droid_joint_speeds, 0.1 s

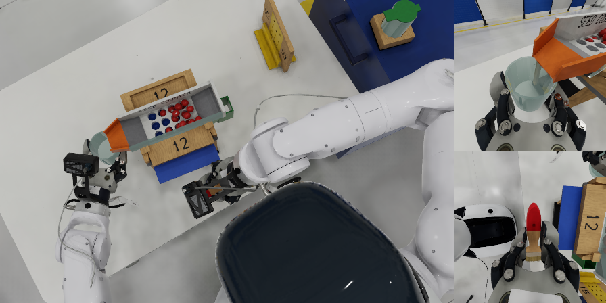R joints -7 -45 8 -123 -20 -3 58, 318 5 253, 13 54 -83, 99 -15 6, 26. L joints 59 -55 -56 -82 52 -20 -1, 547 138 190, 73 -66 -19, -67 -74 5, 75. Camera 195 47 1314, 16 -11 -98, -56 -83 0

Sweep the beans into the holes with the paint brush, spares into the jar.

[-0.16, 0.43, 0.64, -0.03, 0.35, -0.37, -0.25, 1.00, 0.00, 0.00, 0.00, 0.00, 0.00, 0.00, 0.00, 0.70]
